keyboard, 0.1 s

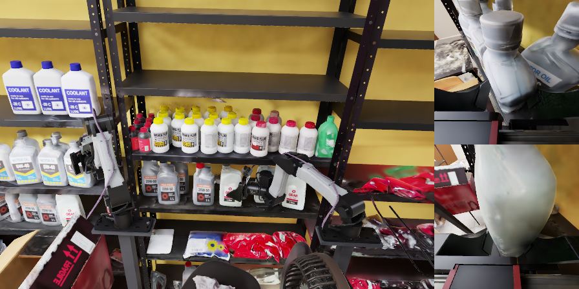R 89 912 1223, -94 6 34, 34 2 94, 60. L -621 742 1192, -82 10 57, 57 1 82, 77. Camera 986, 1 47 88, 100 -2 0

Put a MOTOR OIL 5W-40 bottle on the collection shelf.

R> x40 L> d2 e4 x39
